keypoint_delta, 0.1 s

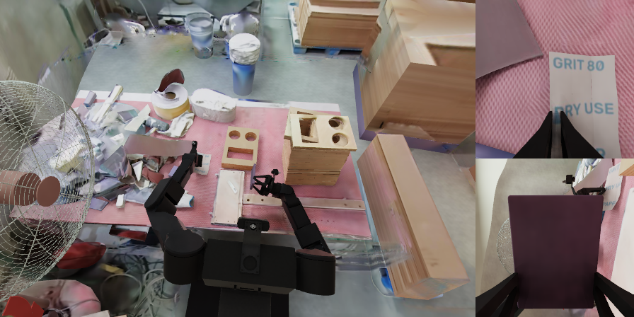R 110 1120 636, -94 -12 31, -10 99 10, 71. L -210 1243 834, 4 86 51, 100 1 -9, 8. Camera 1282, 2 82 57, 100 -3 0

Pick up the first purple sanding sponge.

R495513504505506512504486506 L503516498494501496511502495
